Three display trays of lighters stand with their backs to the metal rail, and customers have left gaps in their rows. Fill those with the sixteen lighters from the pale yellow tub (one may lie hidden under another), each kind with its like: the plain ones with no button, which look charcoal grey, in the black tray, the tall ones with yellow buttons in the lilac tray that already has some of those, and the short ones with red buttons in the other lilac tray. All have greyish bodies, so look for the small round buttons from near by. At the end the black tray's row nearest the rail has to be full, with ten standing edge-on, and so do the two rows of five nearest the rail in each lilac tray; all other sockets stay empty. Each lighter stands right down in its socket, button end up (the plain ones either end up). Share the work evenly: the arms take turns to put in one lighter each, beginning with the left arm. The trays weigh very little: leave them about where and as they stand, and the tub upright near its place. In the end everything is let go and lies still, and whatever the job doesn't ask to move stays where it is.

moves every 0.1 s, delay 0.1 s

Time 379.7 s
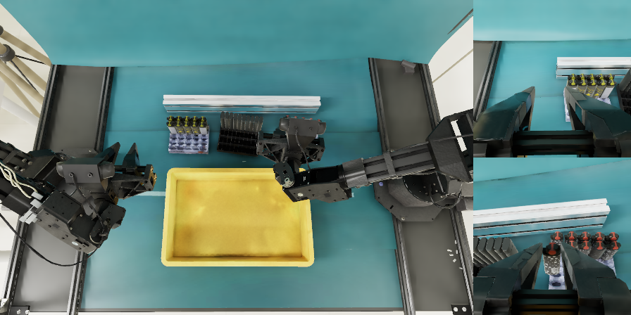C573 R535669329507545589599504490019 L441648305505535594600498496032

R505505520509500498490
R505506512504500498490
R504509507
R505511505
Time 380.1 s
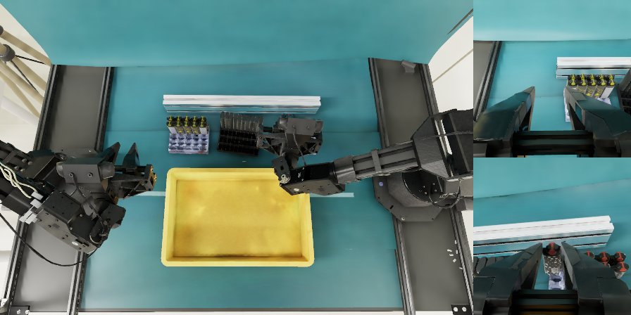C573 R536672334507538592599504491019 L441648305505535594600498496032

R506512504
R505512502
R505511501
R504508501
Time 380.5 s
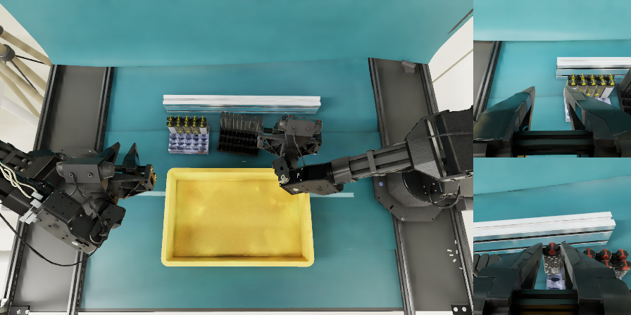C573 R536675335507538592599504490019 L441648305505535594600498496032

R504508501
R503509501
R503510501
R503508501
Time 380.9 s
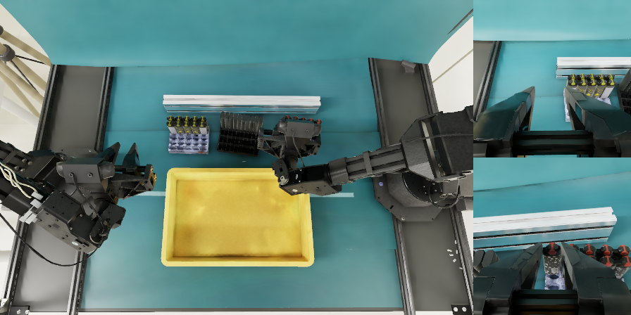C573 R536678335508538592599504490019 L441648305505535594600498496032

R503505501
R503503501
R503502501
R503501501
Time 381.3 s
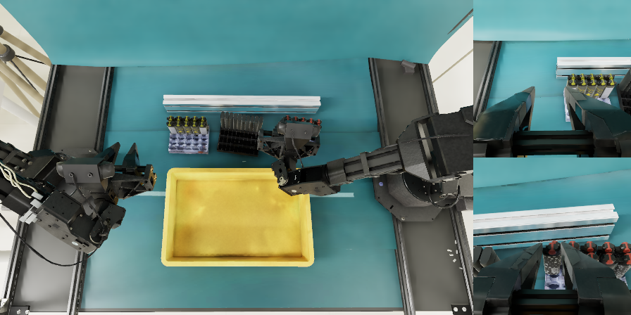C573 R537679335508538592599503490019 L441648305505535594600498496032

R503501501
hold
hold
hold
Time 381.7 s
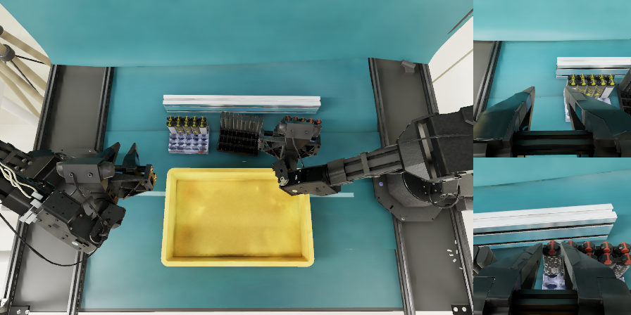C573 R537679335508538592599503490019 L441648305505535594600498496032

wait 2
R499501499
R498502499
R498505499
R498507499
R498508499
R498506499
R498504499
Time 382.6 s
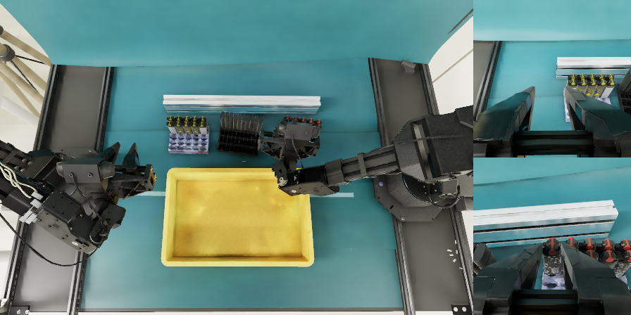C573 R537682335508538592599503490019 L441648305505535594600498496032

R498502499
R498501499
R498501499
R498501499
hold
